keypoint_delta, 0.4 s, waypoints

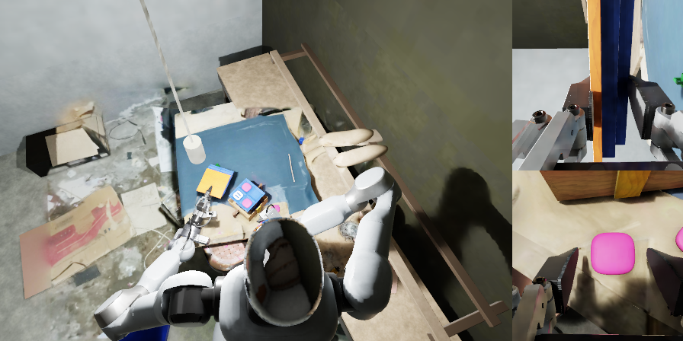R 22 1308 471, -30 85 44, 74 -8 66, 57. L -223 1195 586, 35 -5 94, 2 100 4, 27. Camera 1342, -1 87 50, 100 2 0

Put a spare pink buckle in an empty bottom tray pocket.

R500519504504500504497500498 L501500500499473499500526501
